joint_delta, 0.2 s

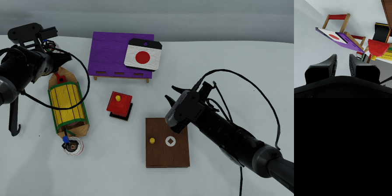R joints 22 113 -51 -25 -35 -12, 420 -38 161, 66 61 -44, -75 53 -39, 23. L joints -4 119 -83 24 34 -43, 497 313 152, 47 18 -86, -37 93 0, 9. Camera 163 18 791, 36 2 -93, 6 -100 0

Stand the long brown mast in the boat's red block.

R500500500500500500501 L500505508507489495491
